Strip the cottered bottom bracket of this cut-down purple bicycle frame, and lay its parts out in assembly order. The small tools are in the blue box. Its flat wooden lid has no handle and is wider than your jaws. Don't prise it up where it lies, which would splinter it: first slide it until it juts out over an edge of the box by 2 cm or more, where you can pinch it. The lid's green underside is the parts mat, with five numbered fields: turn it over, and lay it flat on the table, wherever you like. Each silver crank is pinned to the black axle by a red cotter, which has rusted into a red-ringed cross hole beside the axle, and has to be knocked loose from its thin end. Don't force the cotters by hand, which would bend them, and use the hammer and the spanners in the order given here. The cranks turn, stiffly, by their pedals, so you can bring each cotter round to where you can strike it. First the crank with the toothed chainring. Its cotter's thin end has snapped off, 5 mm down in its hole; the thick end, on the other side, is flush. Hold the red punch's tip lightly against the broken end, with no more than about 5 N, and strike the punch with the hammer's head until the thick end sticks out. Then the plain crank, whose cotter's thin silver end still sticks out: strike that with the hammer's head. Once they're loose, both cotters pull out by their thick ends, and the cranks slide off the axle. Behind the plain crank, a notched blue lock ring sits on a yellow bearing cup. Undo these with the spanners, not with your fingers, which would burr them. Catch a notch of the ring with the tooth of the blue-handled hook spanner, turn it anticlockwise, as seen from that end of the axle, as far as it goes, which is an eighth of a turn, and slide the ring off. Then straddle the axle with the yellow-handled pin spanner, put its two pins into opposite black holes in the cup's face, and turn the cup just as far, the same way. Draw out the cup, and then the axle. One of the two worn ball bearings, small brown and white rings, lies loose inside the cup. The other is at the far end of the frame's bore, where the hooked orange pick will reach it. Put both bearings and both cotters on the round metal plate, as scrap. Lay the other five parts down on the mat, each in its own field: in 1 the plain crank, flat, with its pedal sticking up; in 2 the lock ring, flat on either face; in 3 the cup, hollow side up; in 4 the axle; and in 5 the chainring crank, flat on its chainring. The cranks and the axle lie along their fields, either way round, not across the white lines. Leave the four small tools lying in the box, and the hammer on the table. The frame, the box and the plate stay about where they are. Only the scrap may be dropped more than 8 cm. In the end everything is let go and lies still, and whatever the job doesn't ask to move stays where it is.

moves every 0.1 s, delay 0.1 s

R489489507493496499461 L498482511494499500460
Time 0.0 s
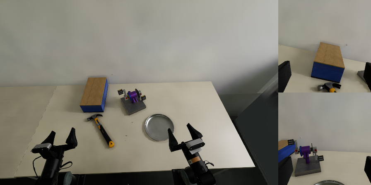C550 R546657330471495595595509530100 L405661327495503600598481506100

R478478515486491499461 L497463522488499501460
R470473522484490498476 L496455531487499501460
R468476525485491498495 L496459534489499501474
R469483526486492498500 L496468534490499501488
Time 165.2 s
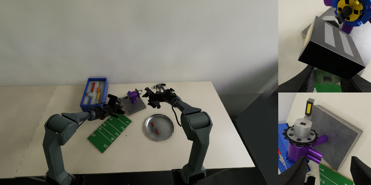C550 R510691398449573546553569451061 L465704391533569564591495458032

R491499530492506512500 L505501495488490496490
R490499531492507512500 L505502494487490496490
R489500535491507514500 L505503493486489496490
R490500532492506512500 L505503494487490497490
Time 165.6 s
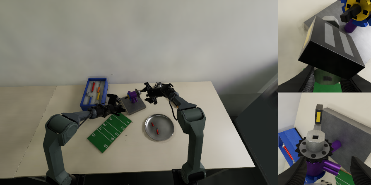C550 R505691408442569543541570442061 L465705390529575559595486471032

R496500519494504508500 L505504492485488496490
R500500508497502504500 L505506491483487496490
R502500503 L505508489481485495490
R502500502 L505510487480485495490
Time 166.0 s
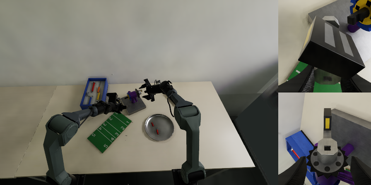C550 R503691414439567542532570436061 L465704389526581552597477488032

R503500503 L504512486479484495490
R503500503 L503512486478484496490
R502500502 L502512486478484496490
L502512487478484495490
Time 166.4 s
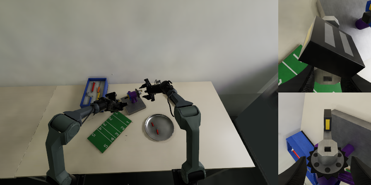C550 R503692414438567542532570436061 L466705386523589540595471511032

L502512487479484495490
L502512487479484495490
L501511487478484496490
L501511487478484496490
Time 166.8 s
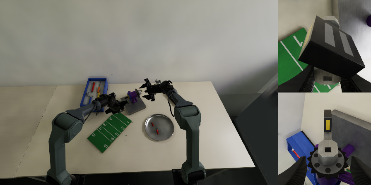C550 R503691414438567542532570436061 L467706383523594526589469534032

L502510486478484496490
L502510486478484496490
L503509486478484496490
L503509486478484496490
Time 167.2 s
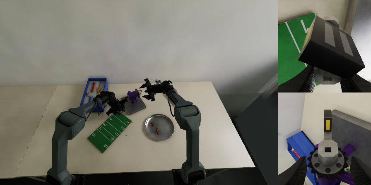C550 R503691414438566542532570436061 L468708381525596510577474558032

L502507486478484497490
L502506486478484497490
L501510488483489499490
L501513490488495500490
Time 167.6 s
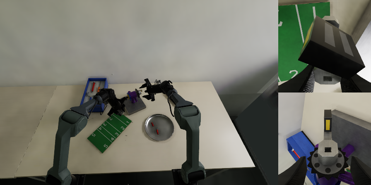C550 R503691414438566542532570436061 L469709379528596500565481574032

L501514492492499501490
L502513492493501501490
L501513493494501501490
L501513493494501501490
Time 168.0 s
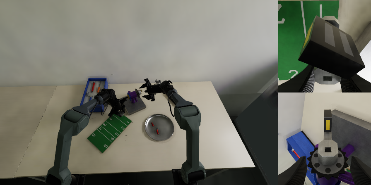C550 R503691414438566542532570436061 L469712379528596495562486577032

L501512493494501501490
L501508493495501501490
L501505493496501501490
L501504493496501501490
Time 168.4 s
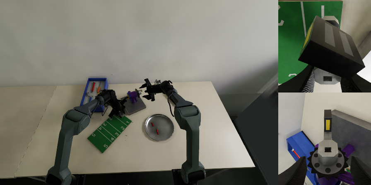C550 R503691414438566542532570436061 L469714379527596494562487577032

L501504493496501501490
L501504493496501501490
L501503494496501500490
L500502496
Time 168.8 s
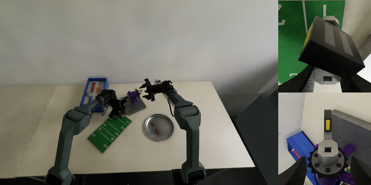C550 R503691414438566542532570436061 L469715378527596492562489578032

L501501498
hold
hold
hold
